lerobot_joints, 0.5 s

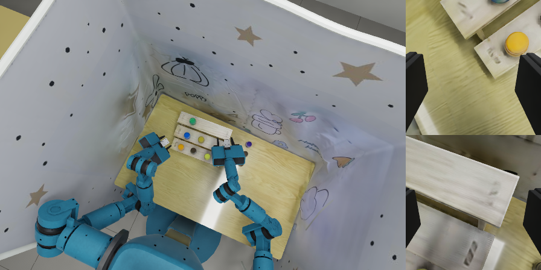R joints 141 -98 27 90 13 -83 -135, 564 -25 245, 64 33 -70, 45 -89 -2, 61. L joints 54 114 89 111 -159 115 41, 444 241 228, 49 -9 -87, -52 -83 -21, 49. Camera 326 -16 1416, 19 8 -98, 40 -92 0
{"right_j1.pos": 141.3, "right_j2.pos": -97.7, "right_j3.pos": 27.3, "right_j4.pos": 89.8, "right_j5.pos": 13.1, "right_j6.pos": -83.1, "right_j7.pos": -134.6, "right_grip.pos": 84, "left_j1.pos": 54.1, "left_j2.pos": 114.1, "left_j3.pos": 89.0, "left_j4.pos": 110.6, "left_j5.pos": -158.8, "left_j6.pos": 115.5, "left_j7.pos": 41.4, "left_grip.pos": 69}

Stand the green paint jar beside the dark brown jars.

{"right_j1.pos": 146.2, "right_j2.pos": -109.8, "right_j3.pos": 21.8, "right_j4.pos": 70.1, "right_j5.pos": 15.0, "right_j6.pos": -67.6, "right_j7.pos": -137.8, "right_grip.pos": 83, "left_j1.pos": 53.8, "left_j2.pos": 114.0, "left_j3.pos": 88.9, "left_j4.pos": 110.6, "left_j5.pos": -158.9, "left_j6.pos": 115.4, "left_j7.pos": 41.4, "left_grip.pos": 69}
